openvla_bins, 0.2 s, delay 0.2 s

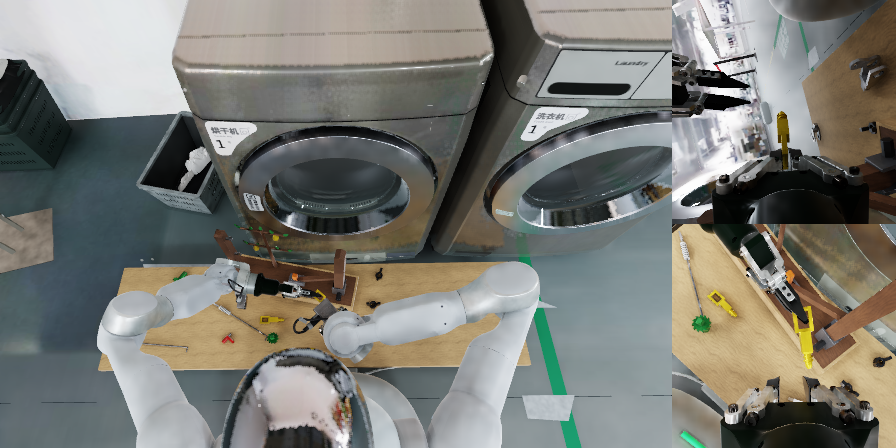R -13 272 1131, -12 13 98, 72 -67 17, 25. L -54 216 1199, 98 18 3, -8 28 96, 6. Camera 1491, -2 -47 -88

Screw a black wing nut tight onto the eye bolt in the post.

134 118 127 129 128 113 68 124 118 137 121 125 114 0
